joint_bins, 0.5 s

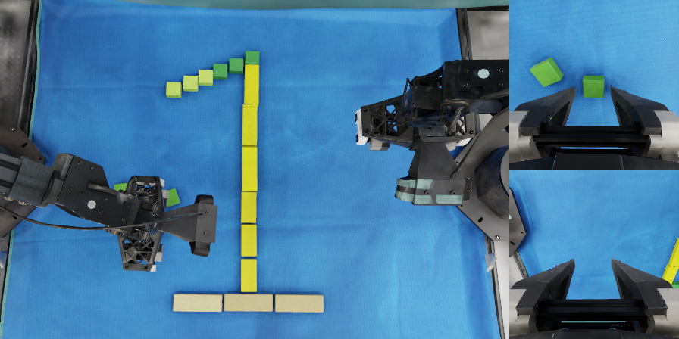R joints -8 -17 35 0 72 -98, 41 -220 164, 0 -1 -100, 0 100 -1, 47. L joints -15 8 38 0 44 -12, -79 172 22, 1 1 -100, -100 5 -1, 47. Camera -158 8 801, 23 -2 -97, 0 -100 2

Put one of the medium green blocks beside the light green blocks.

128 128 128 128 128 128 181 128 132 128 128 123 128 179
